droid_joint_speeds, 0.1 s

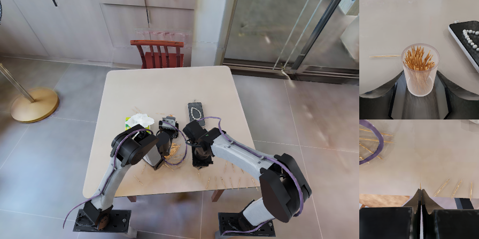R joints 39 90 59 -48 4 35, 209 -96 71, 19 7 -98, 8 -99 -6, 1. L joints -38 139 52 87 -30 1, 460 31 26, 99 -14 1, -14 -99 -1, 42. Camera -101 -18 869, 57 1 -82, 2 -100 1

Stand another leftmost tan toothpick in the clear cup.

[-0.35, -0.01, -0.12, 0.92, -0.51, -1.04, 1.00, 0.00, 0.00, 0.00, 0.00, 0.00, 0.00, 0.62]
